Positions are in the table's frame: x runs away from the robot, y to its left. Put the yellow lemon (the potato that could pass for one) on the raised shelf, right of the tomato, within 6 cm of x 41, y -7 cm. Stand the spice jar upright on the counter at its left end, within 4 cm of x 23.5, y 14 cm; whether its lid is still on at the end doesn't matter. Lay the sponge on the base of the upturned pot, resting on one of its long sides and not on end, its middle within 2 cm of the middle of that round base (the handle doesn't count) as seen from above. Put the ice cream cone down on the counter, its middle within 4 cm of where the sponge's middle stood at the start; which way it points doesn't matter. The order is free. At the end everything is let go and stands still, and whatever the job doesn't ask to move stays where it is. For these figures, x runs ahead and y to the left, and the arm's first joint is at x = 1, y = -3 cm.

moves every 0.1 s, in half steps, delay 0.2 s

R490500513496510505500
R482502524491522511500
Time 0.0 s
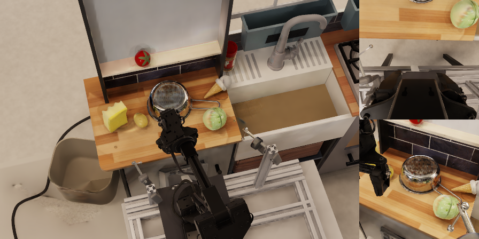C565 R508805374512599504404513473049

R477506530485528513500
R476508534483530512500
R474506533480532512500
R475506532477532513500
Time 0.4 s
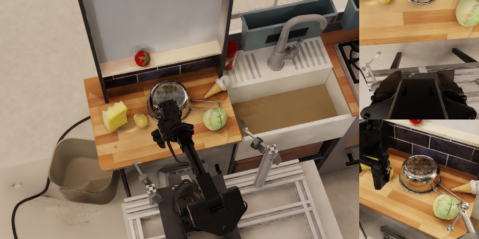C565 R504806378506600495401505486049

R477506533479532514500
R475506536482532514500
R475506536480532512500
R475506536479532514500
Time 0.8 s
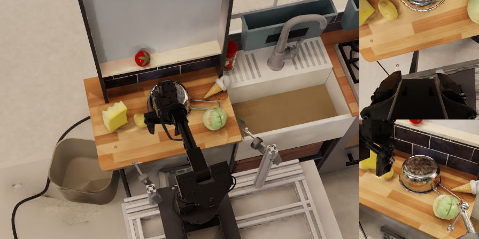C565 R497806385493598484400495508049

R475506536482532514500
R475506536482532514500
R475506536481530515500
R476506537481530515500
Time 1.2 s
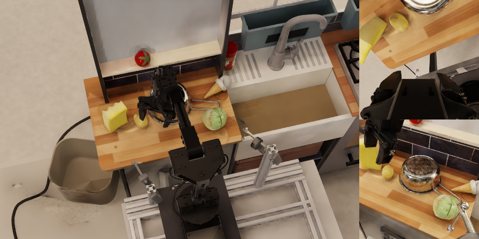C565 R491807393479594475406488532049

R476506537480532512500
R476504537480532512500
R475506539483532515500
R476506540483532515500
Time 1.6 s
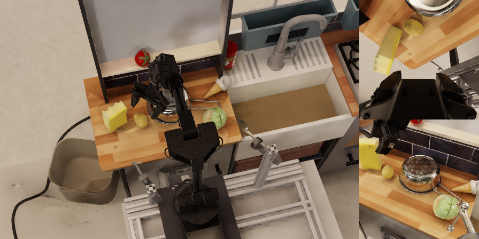C565 R484808400464588469417485554049

R488504526491518508500
R490506523491516508500
R485504526490522510500
R488506526490522510500
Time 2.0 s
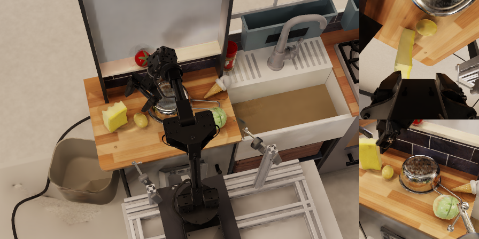C565 R479809406452582468429485568049

R496504515494512505500
R498508506496506502500
R493510502496504502500
R492510501496504502500
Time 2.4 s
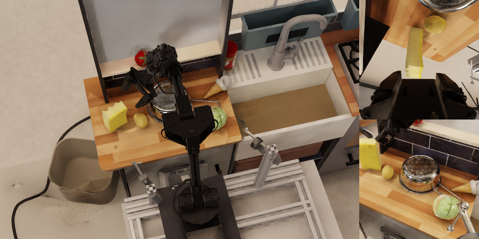C565 R477809409445578468436486576049

R491512498495504504500
R492512497495504504500
R490512497496504502500
R491510498
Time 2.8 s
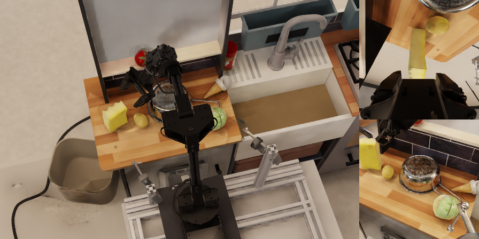C565 R475811410444577469439486578049

R495506496
R501504498
R502504497
R502502497
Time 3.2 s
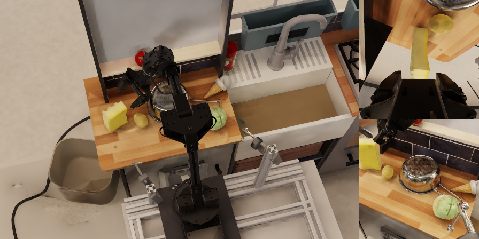C565 R474811410443576470440486579049

hold
hold
hold
hold
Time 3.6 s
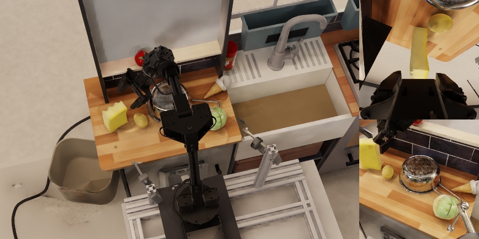C565 R473812410443576469440487579049

hold
R491514498503500502500
R485532496
R482536491
R475534486
R475526486
R479524488
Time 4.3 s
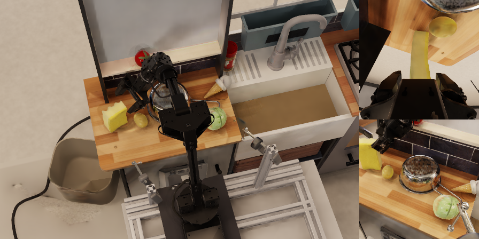C565 R471817409442576471442486580049

R485518493
R489514494
R492506497502500501465
R495502496502498501465
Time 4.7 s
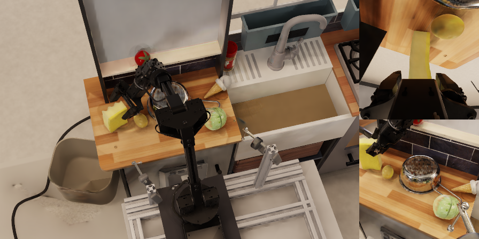C565 R467822407442576470442486580049

R498500499502498501478
R499498502503498500489
R497500500503498500489
R498500499502498501489
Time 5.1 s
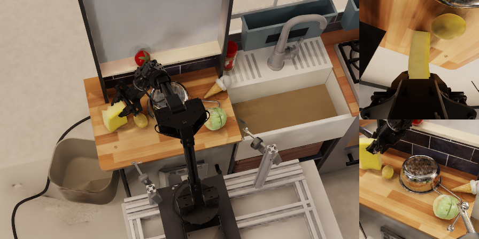C565 R467822407441575471442486580025

R499466504504498501490
R498432509508498499490
R499440502504498498490
R501456496500500500490
R502482494
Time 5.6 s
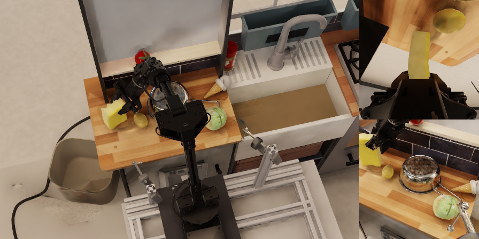C565 R467817407442576472442485580025

R501490498
R501492498
R500492500
R500492500
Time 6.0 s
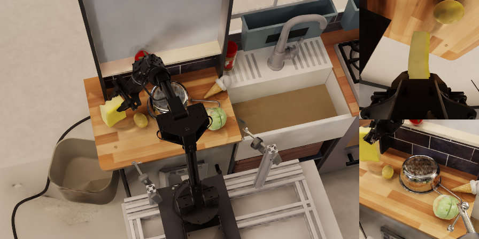C565 R467814407442576471442486580025

R501494498
R500496500
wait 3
R506494505508500493490
R511490511515502484490
R515482514522504479490
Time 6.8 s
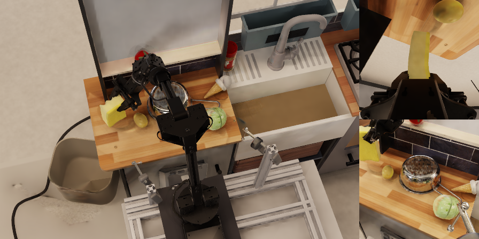C565 R467814407443577471441486580025

R518480509522502474490
R520478510524500473490
R520478510524500473490
R517480511522502474490
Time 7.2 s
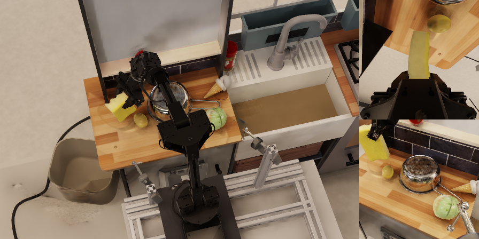C565 R471811408458589481439487578025

R517482511522500474490
R518486509521500473490
R521490509521500473490
R524498506519500472490
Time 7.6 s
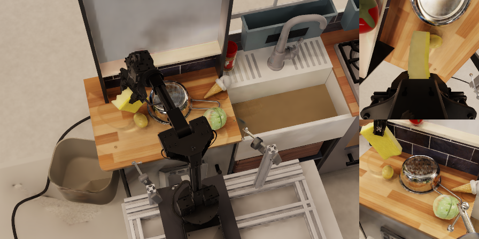C565 R476807410478598496437489577025

R523502500519500472490
R520504503519498472490
R521504506519498472490
R519506508521500473490
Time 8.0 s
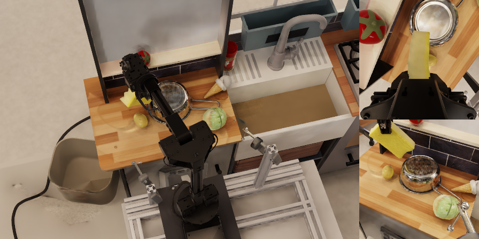C565 R481805412500599512435491575025

R521508506519498472490
R521518506518498471490
R519528505516498472490
R519530505515496471490
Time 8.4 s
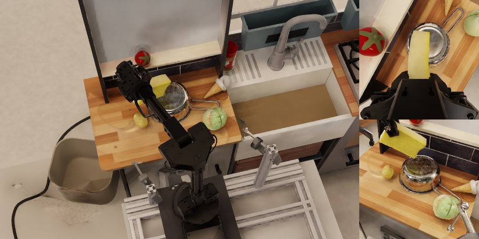C565 R486806414521594527433494574025

R521530506516498469490
R521532506518498471490
R518534504515496471490
R522536502513500470490
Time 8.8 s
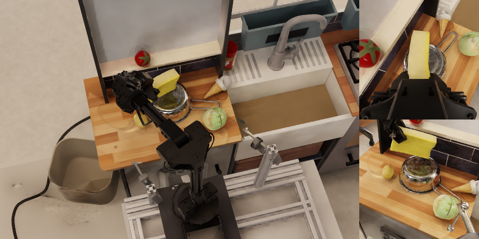C565 R491809416540582541432496574025

R526538500515502468490
R516542499506498479490
R502540497498496493490
R501534498
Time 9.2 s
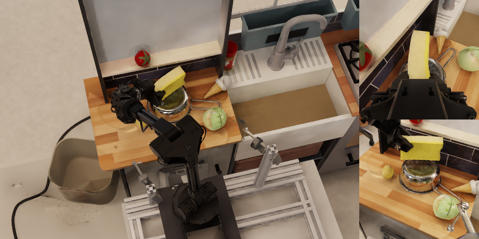C565 R495814417554566552432498573025

R498528499
R500522497
R500520497
R500524497
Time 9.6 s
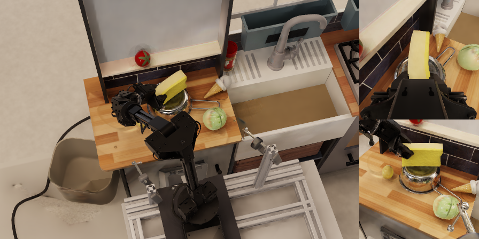C565 R495818417556565552432500574025

R501520498
R502514497497496498524
R501514496496496499525
R501512496496500499516
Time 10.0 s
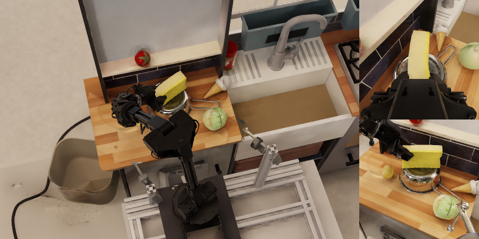C565 R495820417556564552432500573029

R501510498
R501510498
R502508497
R501504498
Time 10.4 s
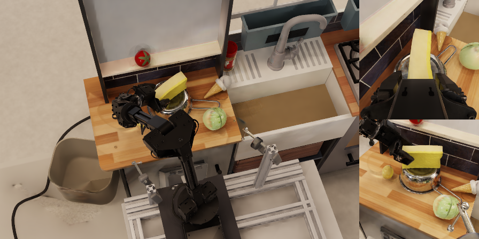C565 R495821417556564552431500573048

R499498502502500501500
R495492506
R496494505
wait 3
R484478485
R469456471
R463472469492484507500
R466494471487472513500
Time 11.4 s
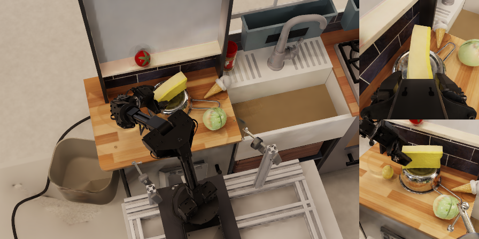C565 R493820415556566551432502573048

R478506476486472512500
R483512479484472511500
R489512484485472509500
R492512484485474509500
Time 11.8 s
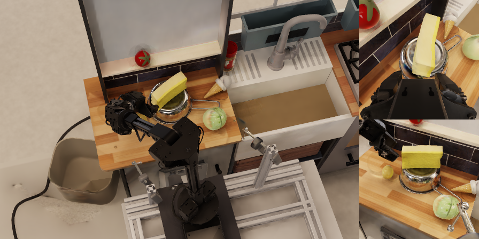C565 R487819410543573553420503560048

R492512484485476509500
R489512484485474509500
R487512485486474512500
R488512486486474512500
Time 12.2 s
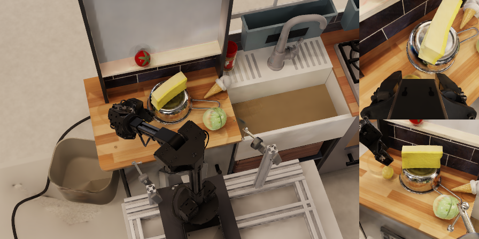C565 R483822406527582551409504541048

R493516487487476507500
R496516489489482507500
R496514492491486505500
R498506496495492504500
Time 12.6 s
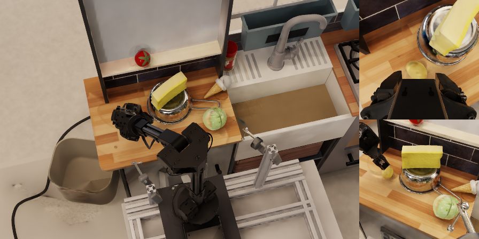C565 R480826403512589545403502523048

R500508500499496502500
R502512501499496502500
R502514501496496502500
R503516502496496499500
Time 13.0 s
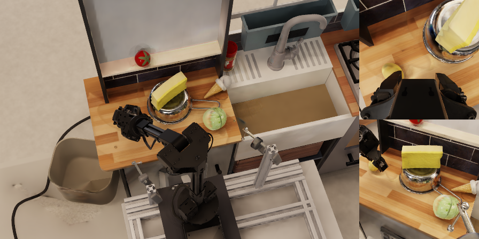C565 R479827403507590543401499517048

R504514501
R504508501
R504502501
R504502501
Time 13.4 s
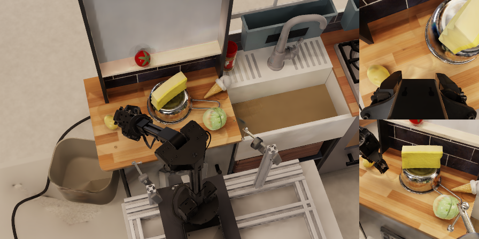C565 R479830403505591541401499514048

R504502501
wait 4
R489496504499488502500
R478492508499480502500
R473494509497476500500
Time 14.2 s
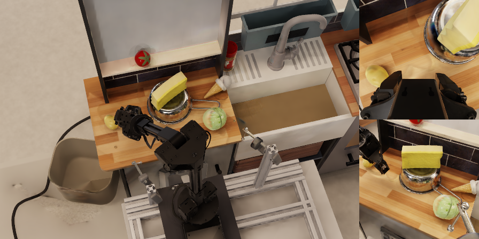C565 R479830403505591541401500512048

R469496507496468499500
R468496505494466501500
R468496505494466501500
R472498504493468499500
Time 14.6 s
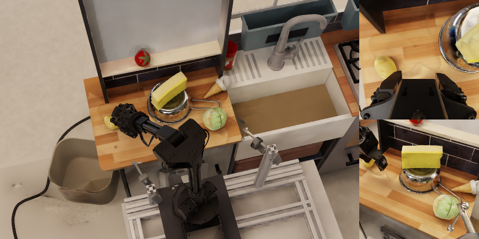C565 R475830403499593537401502490048

R475498503492468497500
R474498505492468497500
R474498505493470499500
R485498503494482498500
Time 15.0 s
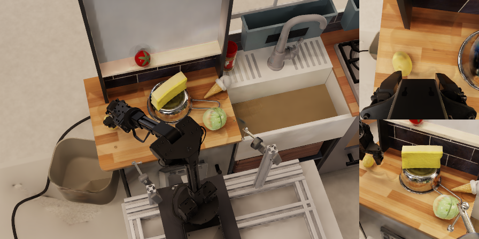C565 R469830404490595531407502464048

R486496505496486499500
R485498503496484499500
R483498502496484499500
R489498501497488500500
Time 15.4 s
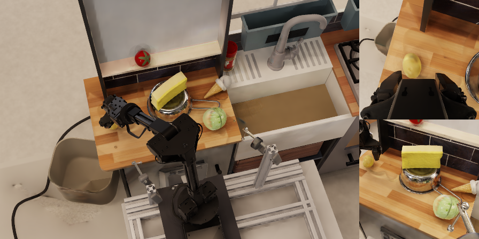C565 R465830404487596525414502449048

R488498503497488500500
R486498502496484499500
R489498501497490500500
R494498501
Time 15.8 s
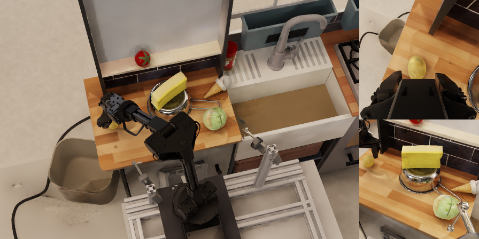C565 R463830405485597521421501439048

R497496500
R497496500
hold
hold
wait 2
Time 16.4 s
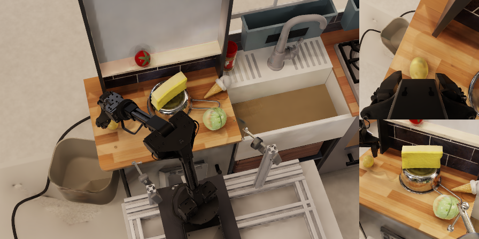C565 R462830405484597520422500437048

hold
R495518506502498501500
R491538508502494501500
R491548508
R494544508
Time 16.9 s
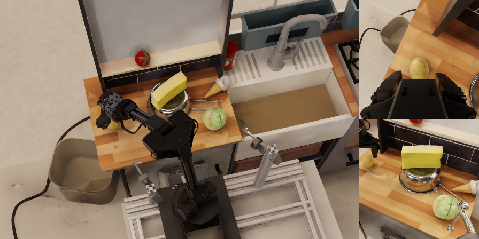C565 R462832405485597519423500436048

R495532506
R495522506
R496510505502502501470
R499504502500502500470
